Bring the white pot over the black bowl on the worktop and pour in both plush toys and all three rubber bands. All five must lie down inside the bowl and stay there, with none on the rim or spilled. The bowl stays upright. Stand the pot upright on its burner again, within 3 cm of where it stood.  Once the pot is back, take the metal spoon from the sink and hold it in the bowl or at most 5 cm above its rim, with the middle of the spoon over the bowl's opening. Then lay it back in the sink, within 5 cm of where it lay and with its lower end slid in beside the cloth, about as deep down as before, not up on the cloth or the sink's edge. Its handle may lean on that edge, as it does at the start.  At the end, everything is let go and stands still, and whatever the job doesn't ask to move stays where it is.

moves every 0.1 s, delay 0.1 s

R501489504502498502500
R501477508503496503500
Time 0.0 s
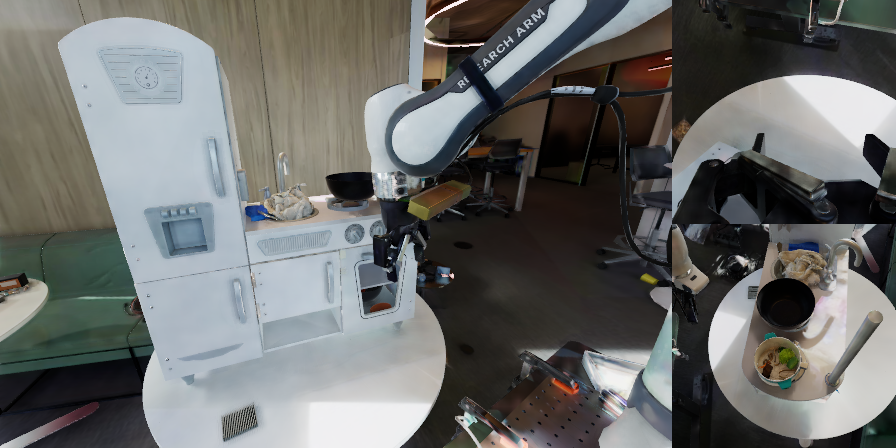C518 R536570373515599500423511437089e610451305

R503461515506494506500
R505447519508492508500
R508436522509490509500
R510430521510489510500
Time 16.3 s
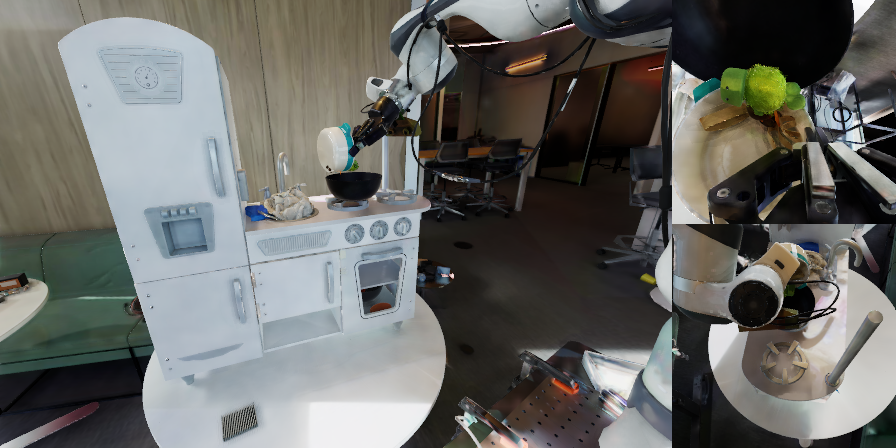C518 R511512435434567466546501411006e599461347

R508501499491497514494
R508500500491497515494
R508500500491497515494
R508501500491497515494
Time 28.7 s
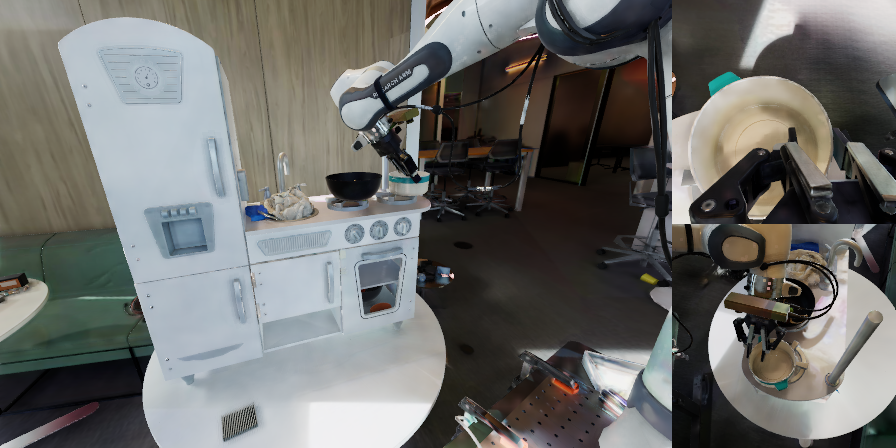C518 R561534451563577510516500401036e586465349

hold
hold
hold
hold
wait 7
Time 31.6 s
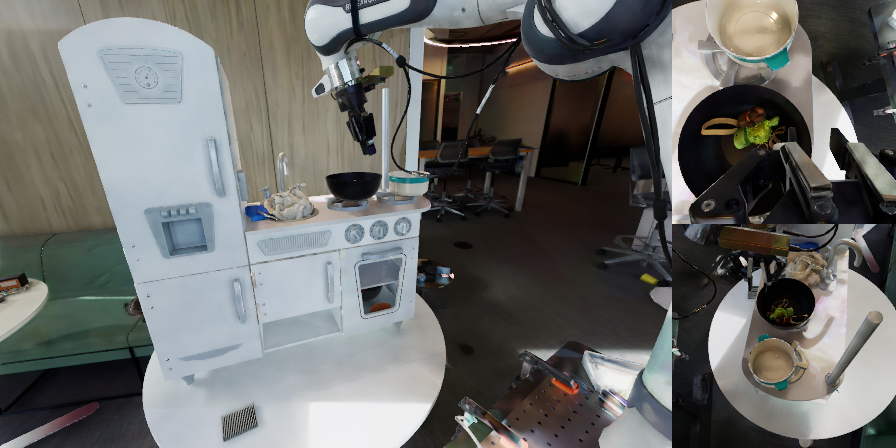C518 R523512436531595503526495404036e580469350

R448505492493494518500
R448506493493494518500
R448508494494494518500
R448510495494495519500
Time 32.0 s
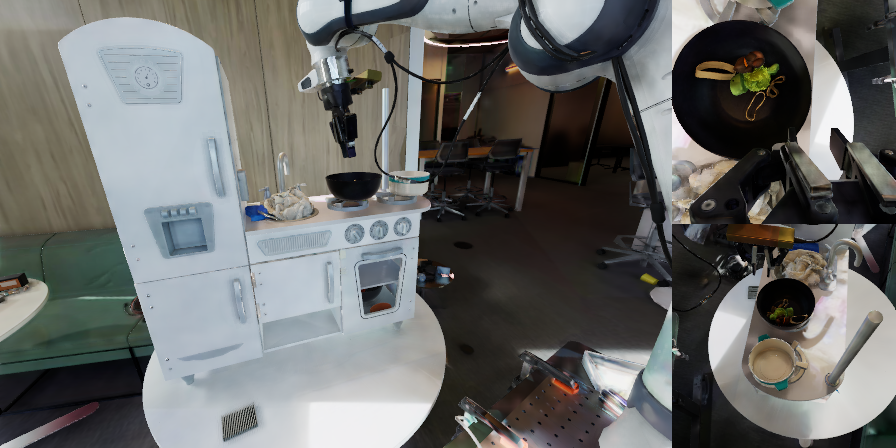C518 R509513432517599498532492405036e578472352

R449511495494495519500
R449513494493495519500
R450514494493495518500
R451514494494495518500
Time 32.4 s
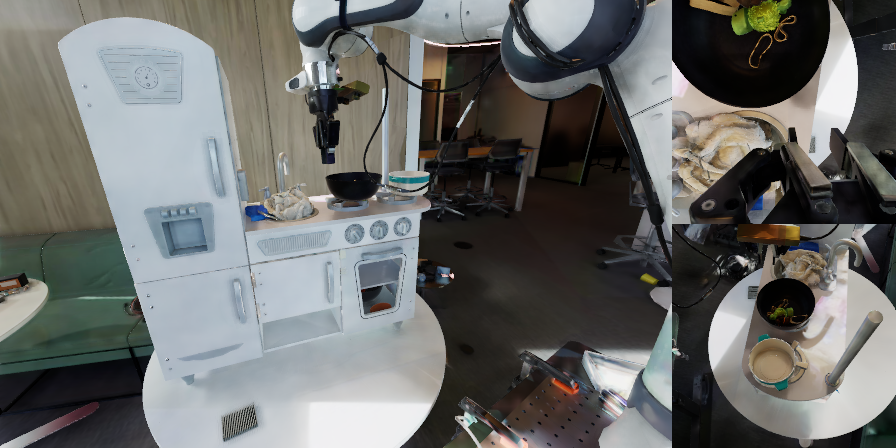C518 R494517429502600492537492407036e576474354

R451516494494495518500
R451516493494496518500
R453517492494496518500
R455518491494496517500
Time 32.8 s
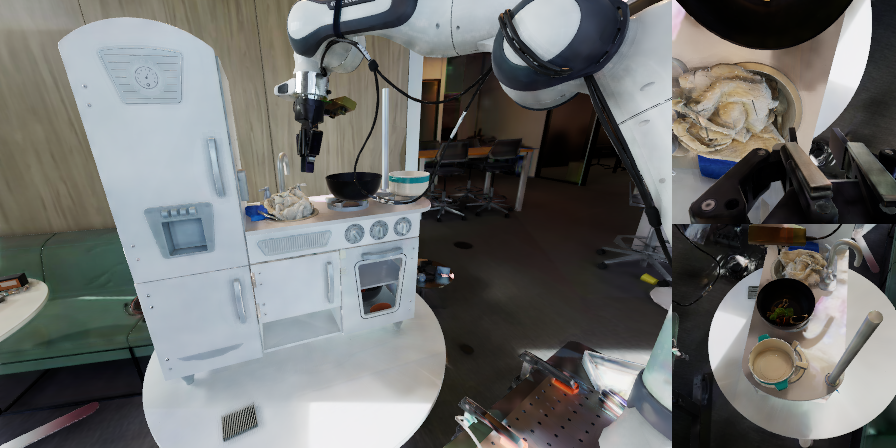C518 R480522426487598487542493409036e574477356

R459517491494496516500
R464514492495496514500
R470511493496497513500
R475508495497497511500
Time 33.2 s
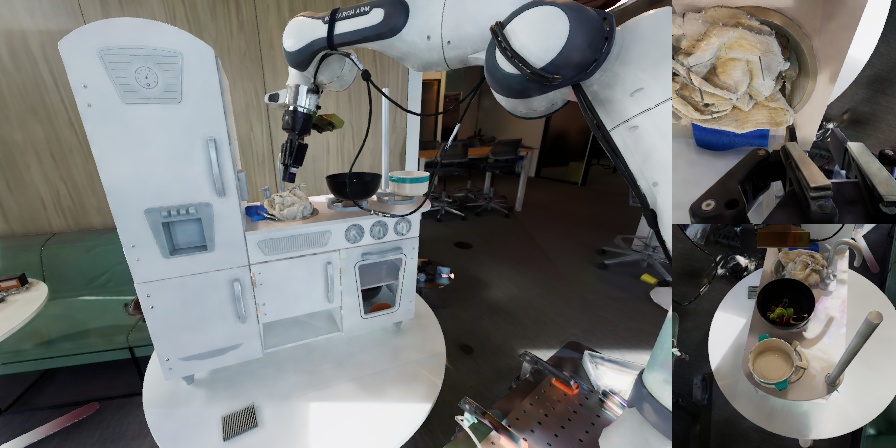C518 R468527423476595481546494411036e573479358

R480506496497498510500
R484505496497498509500
R486504497497499508500
R488503498498499507500
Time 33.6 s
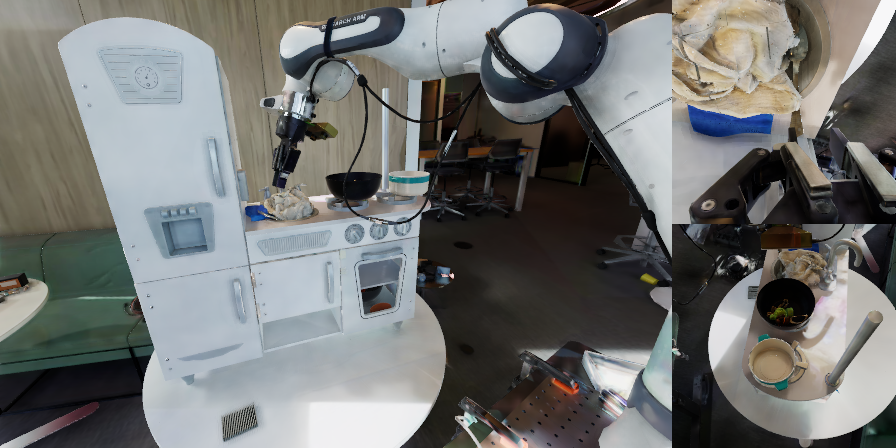C518 R463530422470593479548495413036e572481359

R488503498498499507500
R488502498498499507500
R489502498498499507500
R492501499498499506500
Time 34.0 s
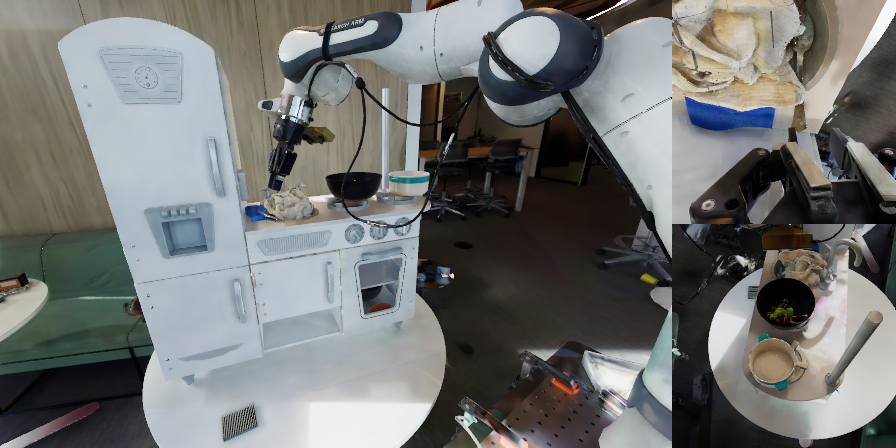C518 R460531421468592477549496413036e572481359

R494500499499500505500
R496499500499500505500
R497499500499500504500
R498499500499500504500
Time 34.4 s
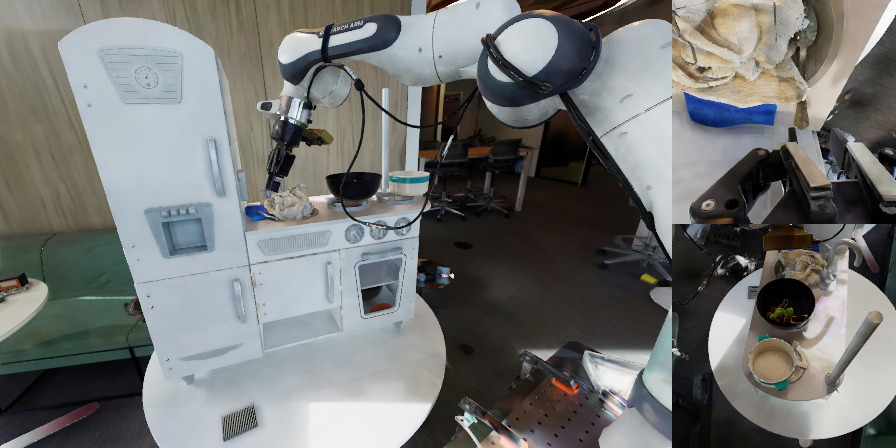C518 R458532421466591477550496413036e572482359

R498499500499500504500
R499499500499500503500
hold
R501499498
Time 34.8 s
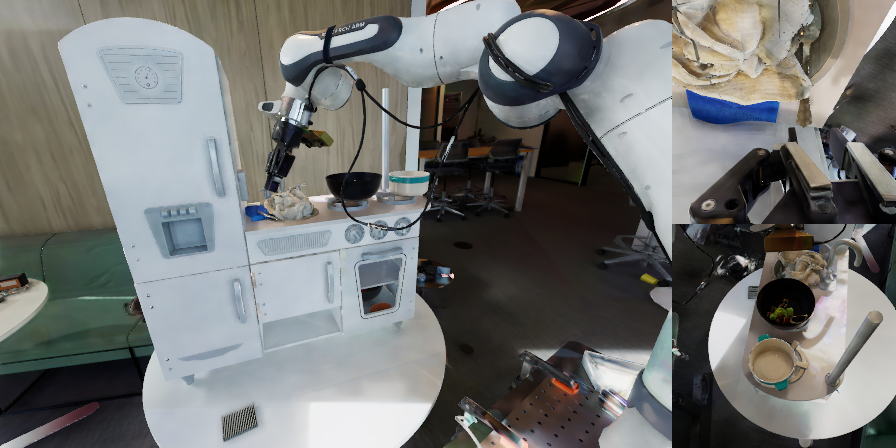C518 R458532421464590476550497413036e572482360

R501498498
R502498498
R502498499
R502498499
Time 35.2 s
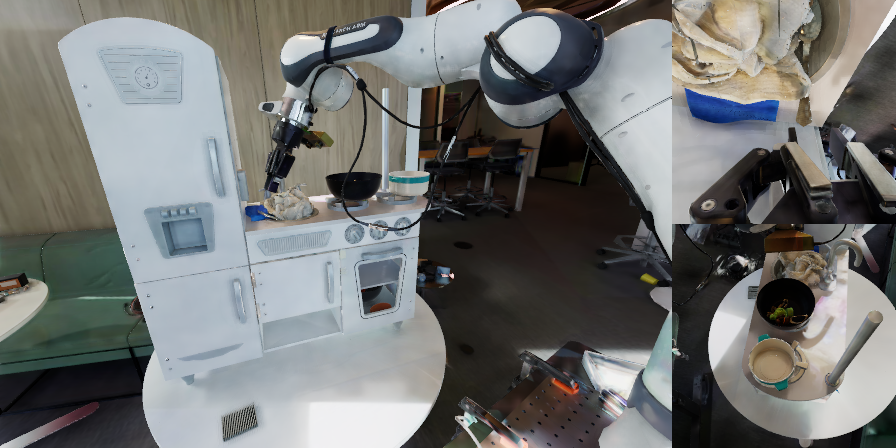C518 R457532421463590475550497413036e573481360

hold
hold
hold
hold
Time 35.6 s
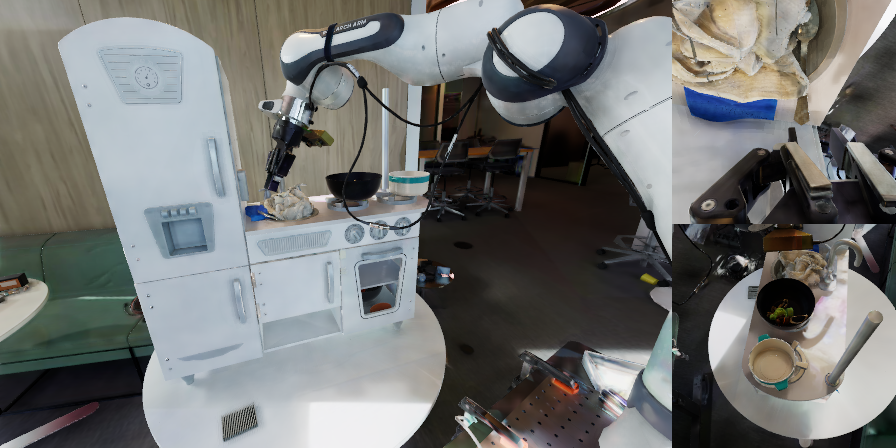C518 R458531421463590476550497413036e573481359

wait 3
R496510499500503500500
R492519497500506500500
R489526494500508500500
R489528492500508499500
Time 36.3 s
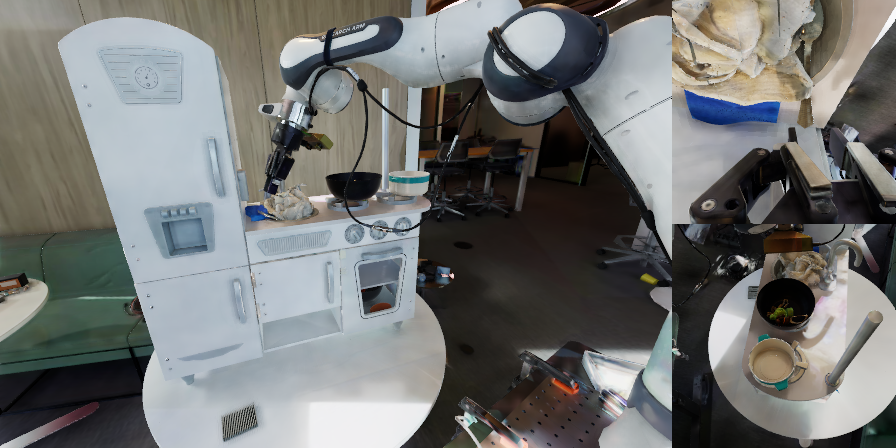C518 R456534421462590477548498412036e573481359

R490523491500507499500
R492518491499506499500
R493514492499505499500
R495510494500504499500
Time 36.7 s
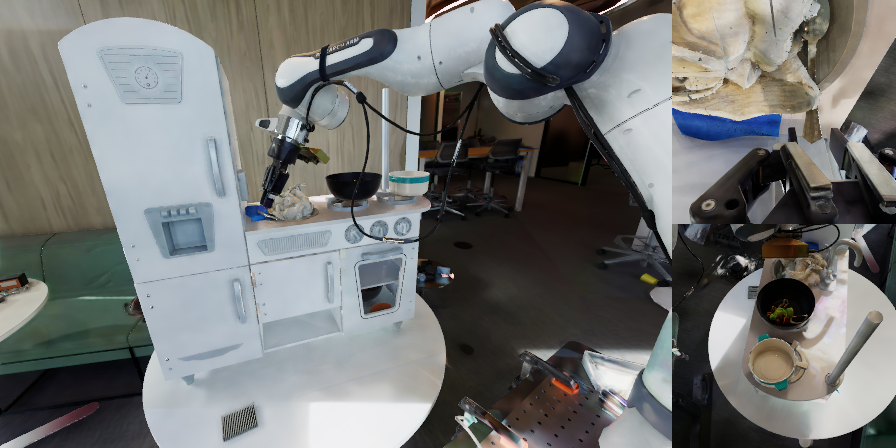C518 R453542419461589478544498410036e573480359

R495508495500503499500
R496505496500503499500
R495504496500503499500
R495505496500503499500
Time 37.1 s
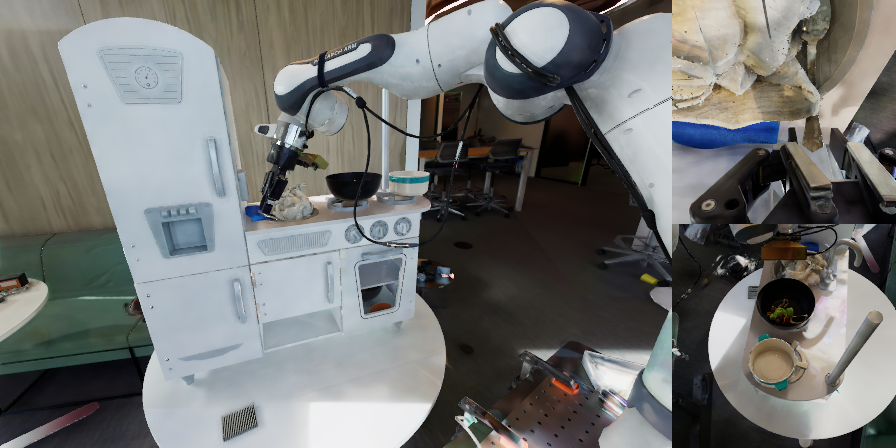C518 R453545418461589479543498410036e573480358

R494506496
R494506496
R495504497
R495502498
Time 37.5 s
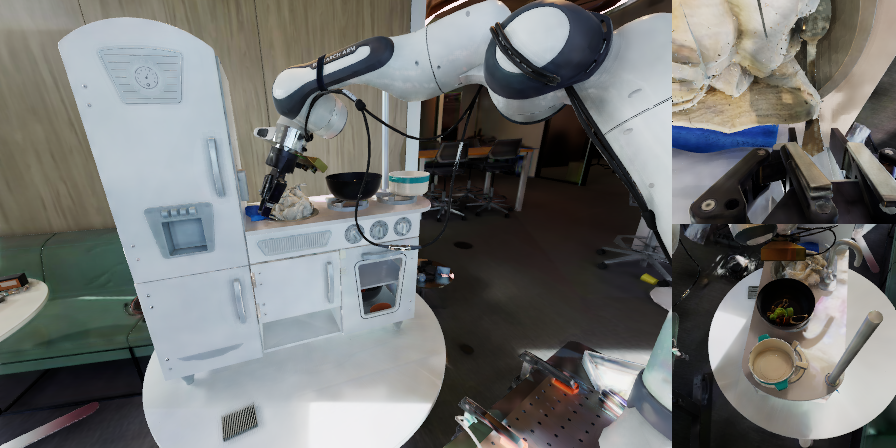C518 R452547418461589479543498410036e573480358

R496500499
R496500499
R496500499
R496500499
R496500499
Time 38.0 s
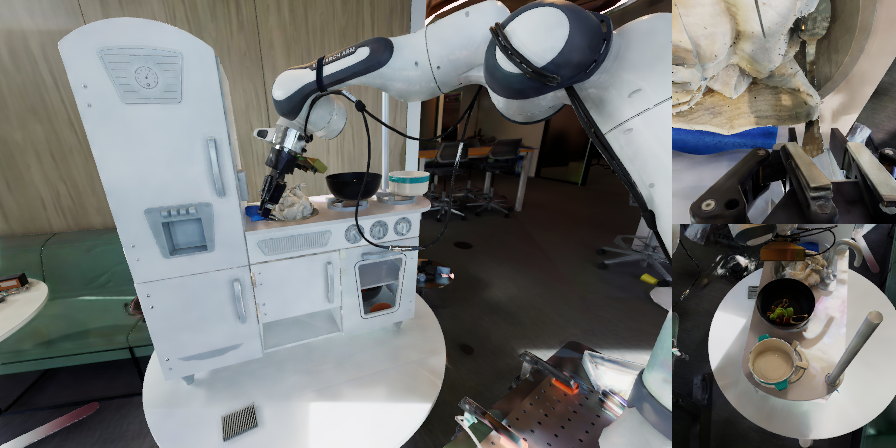C518 R452547417461589479542497409036e573480358

R497499500
R498499501
R499498502
R500498502
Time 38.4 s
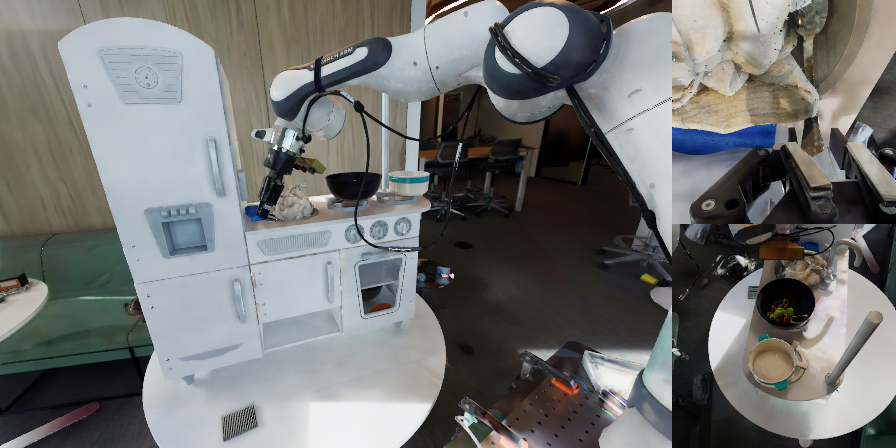C518 R451547417461590479541497409036e572480358

R500499502
R500499501
hold
hold
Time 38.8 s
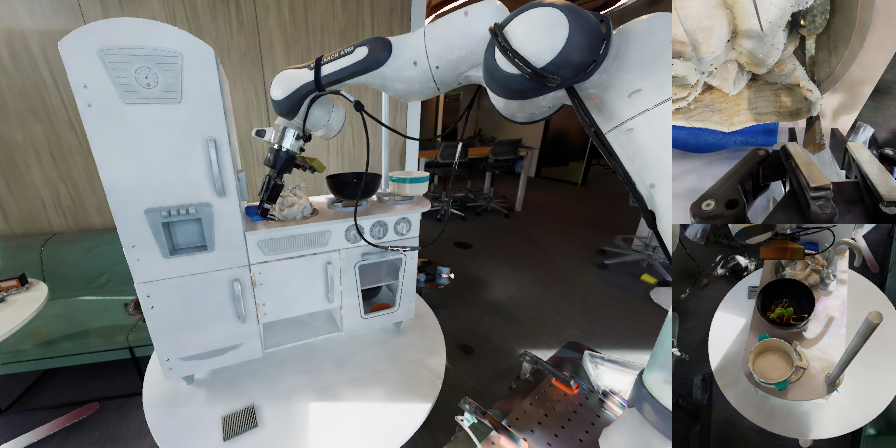C518 R451547417460590480541497409036e572480358

hold
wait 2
R500501499500499499464
R500501499500499499464
R500501500500499499467
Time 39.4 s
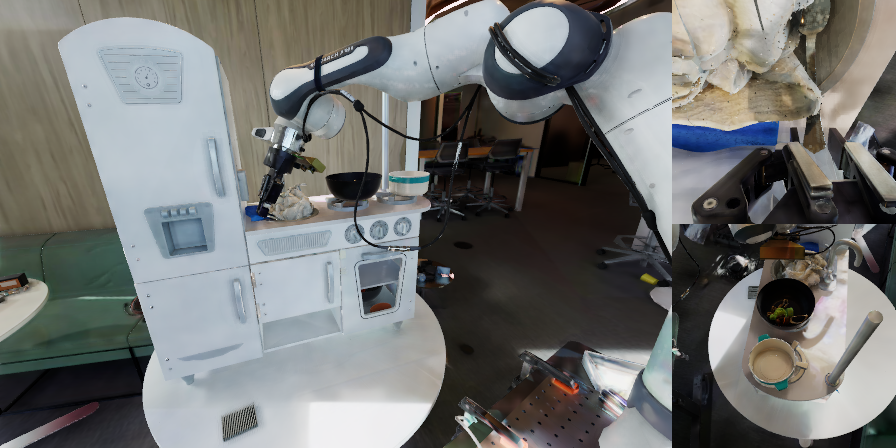C518 R451547417460590480541497409027e572480358

R501502501500500499478
R500502501500500500481
R500502501500500500481
R500502501500500500481
R500502501
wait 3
R500500498499498500490
R501499496499496500490
R501497492500493500490
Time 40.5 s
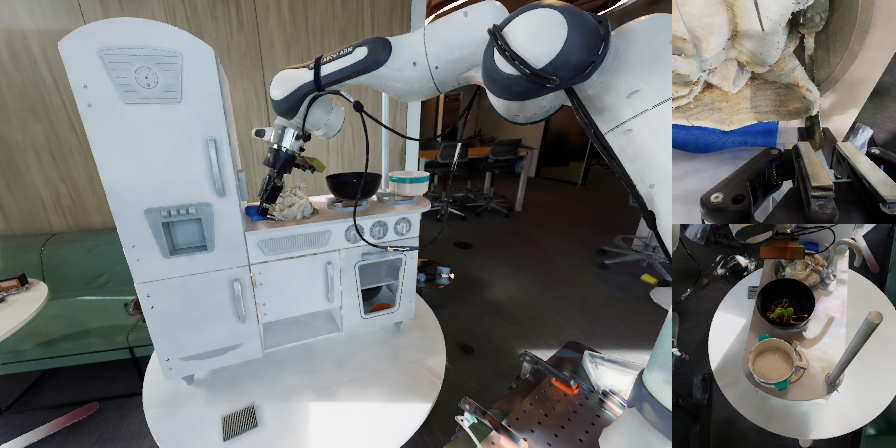C518 R451547417461590479541497409019e572480358

R501495489500491500490
R502493487500489501490
R501490486500488501490
R501487487500490502490
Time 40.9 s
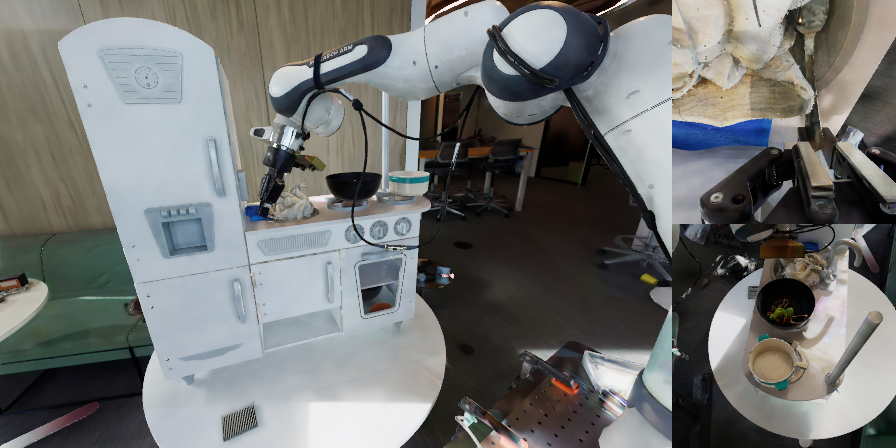C518 R452546415464590477546496412019e571481358

R500483488500492502490
R502480490500494502490
R504476491501495502490
R508470493501496501490
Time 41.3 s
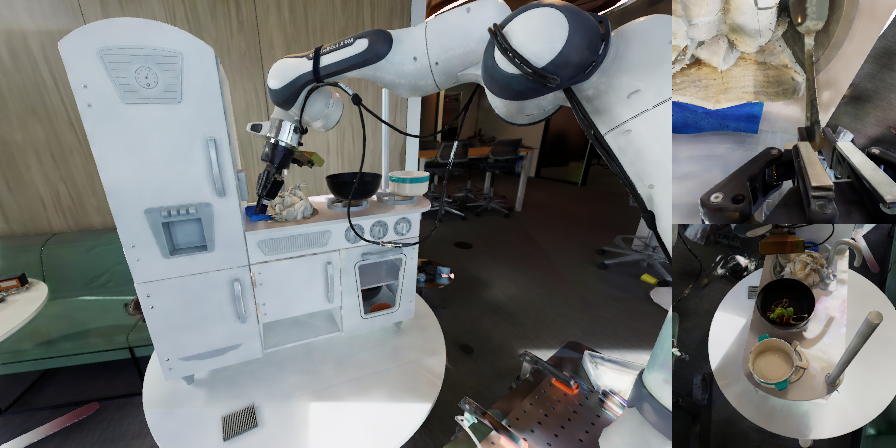C518 R452543412465590475551496414019e571480358

R513465493501496501490
R518455496501497501490
R522448498
R523438502
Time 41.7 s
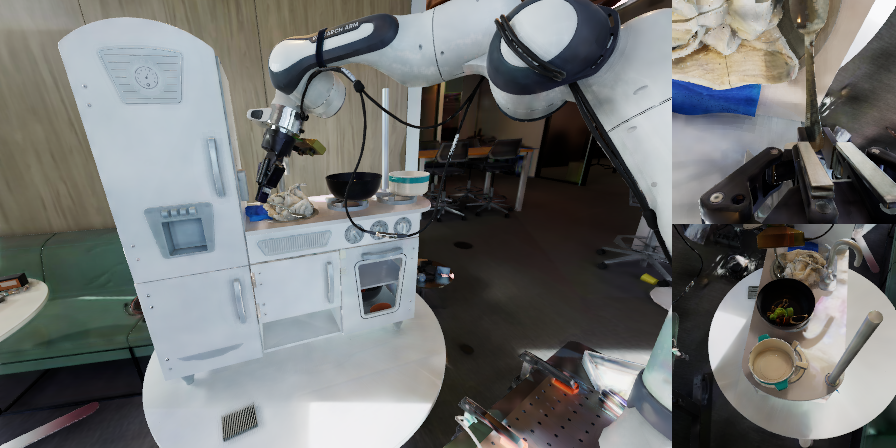C518 R454535412465590475552496415019e573479357

R523432503
R528433510
R533438517
R537456522
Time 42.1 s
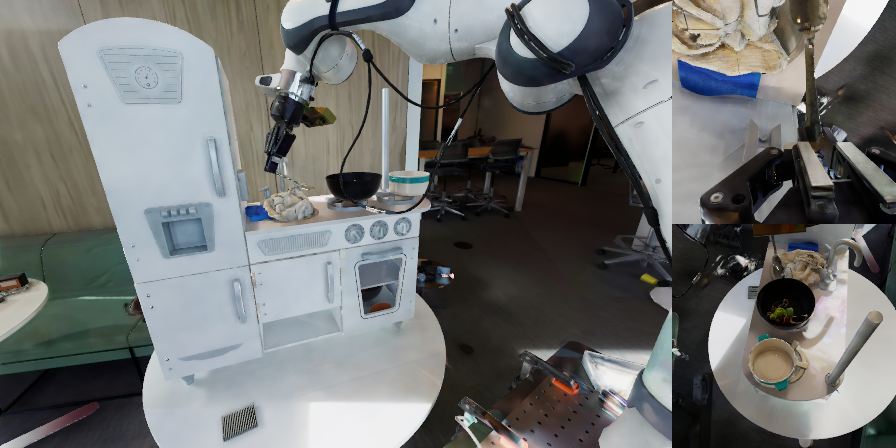C518 R462516415465590475553497415019e575476356

R538472526
R537485525
R536492524499497502490
R536495523499496502490
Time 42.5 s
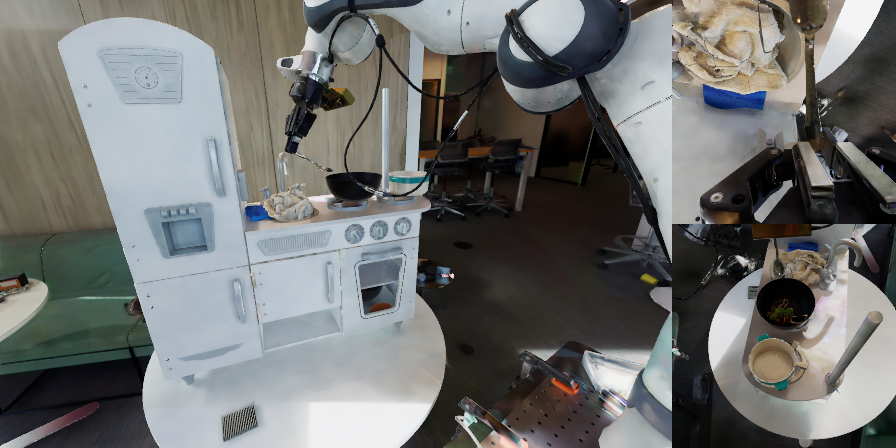C518 R474508424466591476551496414019e578476359

R536495522499496503490
R536496522499496503490
R535498521499496504490
R531498518499496504490
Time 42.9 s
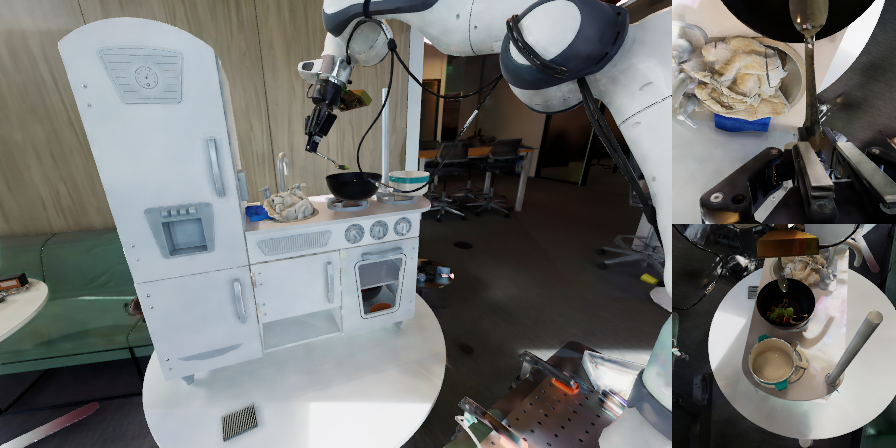C518 R486509433467591476550496414019e582477362

R526502514499496504490
R520506509499496504490
R515508505499496504490
R512509502499496504490
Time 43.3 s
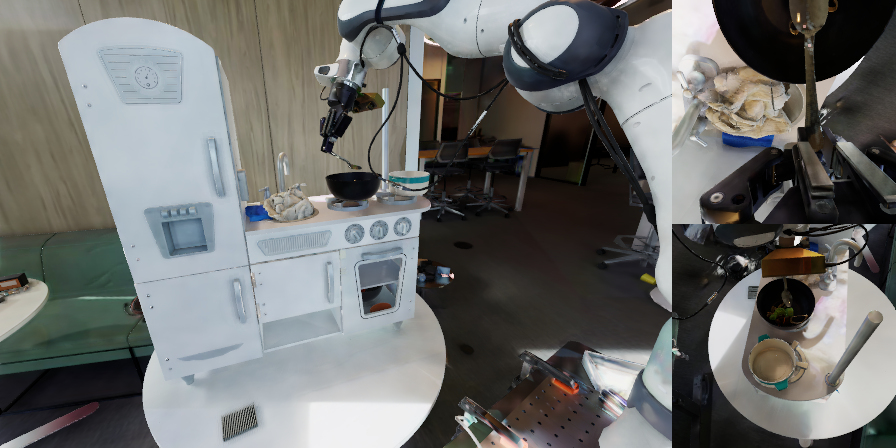C518 R495510440467591476551496414019e586477363

R508505500499497504490
R505504499500497504490
R503504498500497504490
R502504498500497504490
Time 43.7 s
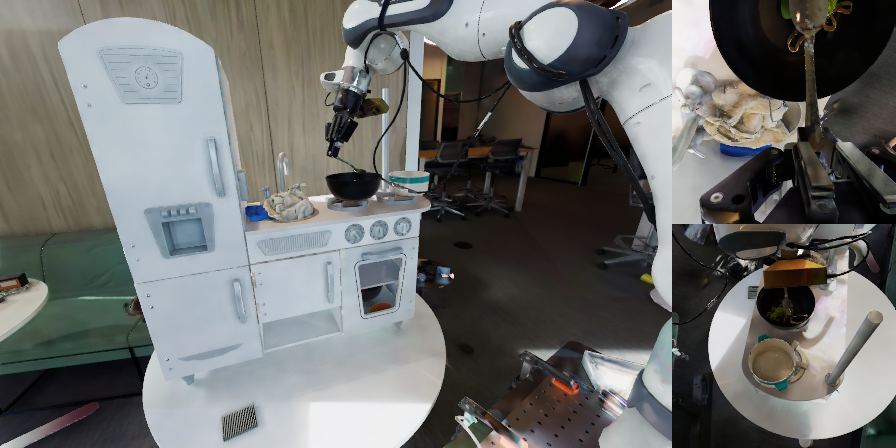C518 R498513441467591474552495415019e587477364

R501505498501498504490
R501505499501498505490
R502505499501498505490
R502502497501498504490
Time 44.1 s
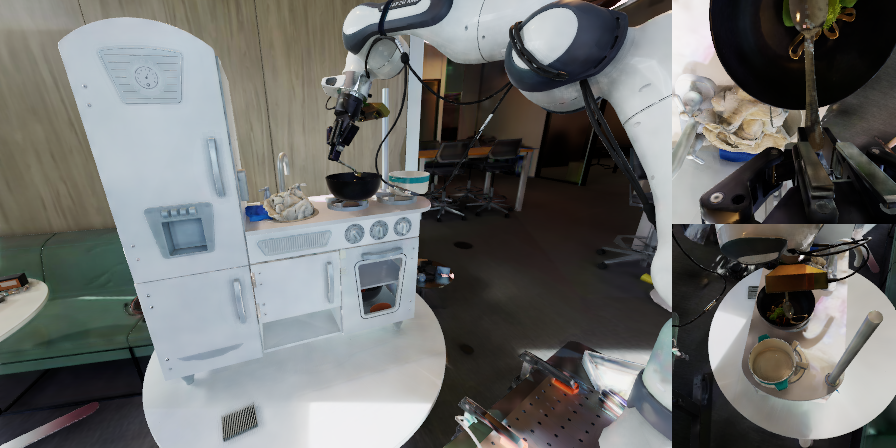C518 R499516442467591474552494415019e588477364

R502498496501498504490
R500495494501498504490
R500494494501498504490
R500495494501498504490
R499495494501498504490
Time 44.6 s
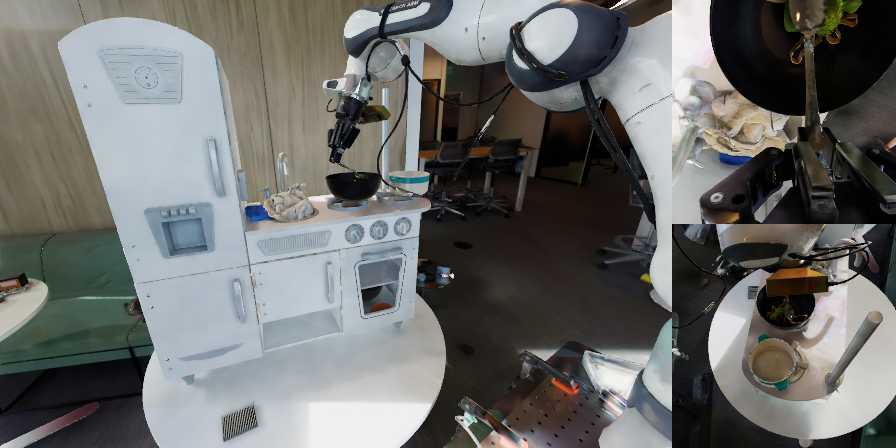C518 R499517443467591474552495415019e588476364

R501497494501498503490
R502502494
R502506494
R500508496
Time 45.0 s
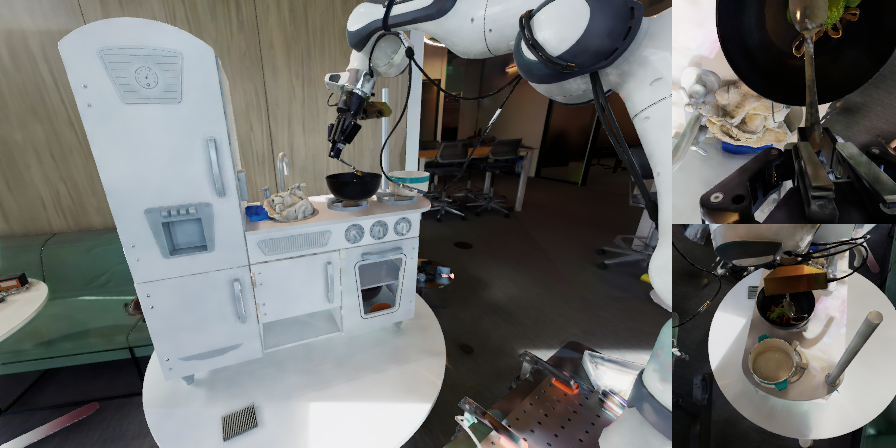C518 R500514442464590475553498415019e590474362

R499507498
R498504500
hold
R499498501
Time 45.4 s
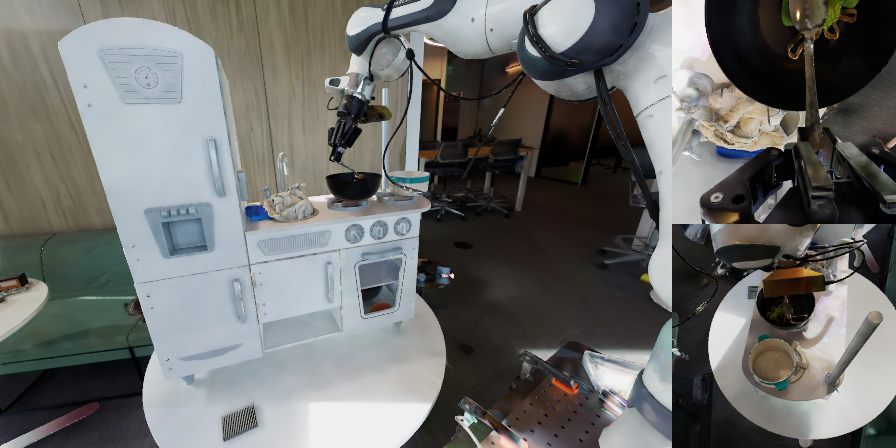C518 R500517441465590474554497416019e590473362

R499498501
R499498501
R499498501
R499498501
R499498501
R499498501
R499499501
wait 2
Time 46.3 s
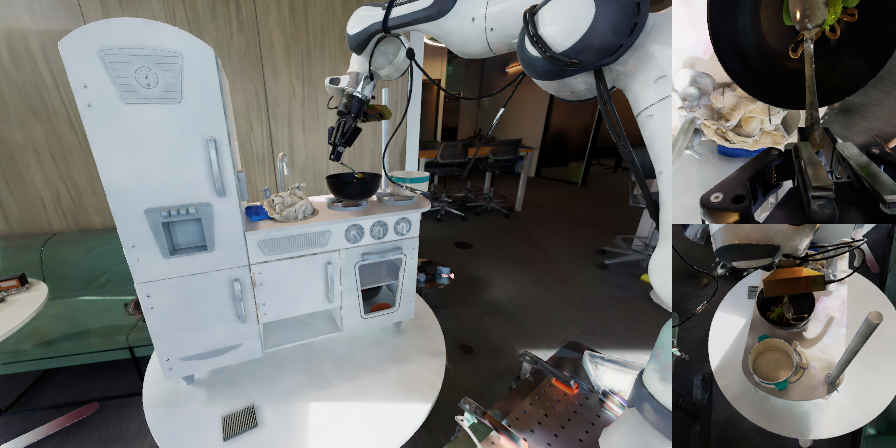C518 R500516441464590475554497416019e590473362

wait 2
R496494498499501500490
R492487495
R482479488
R473474480
R465479474498502499490
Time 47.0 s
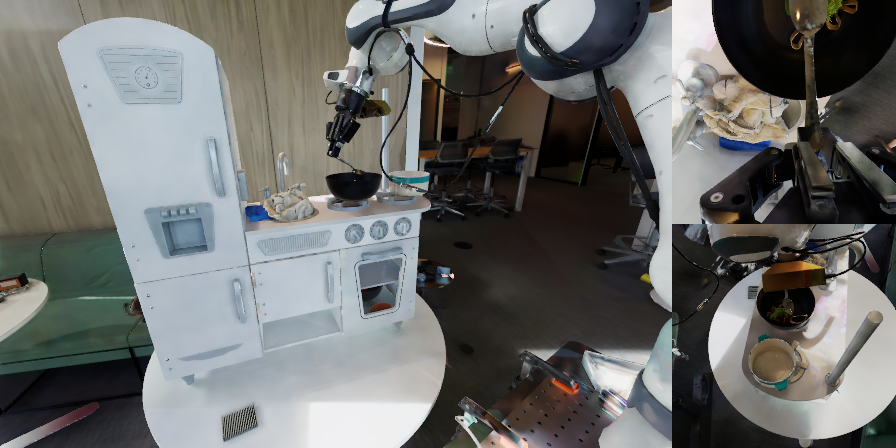C518 R498512440464590475554499416019e589473361

R460486472498502498490
R461493473498502498490
R462499474498502498490
R463502476498503497490
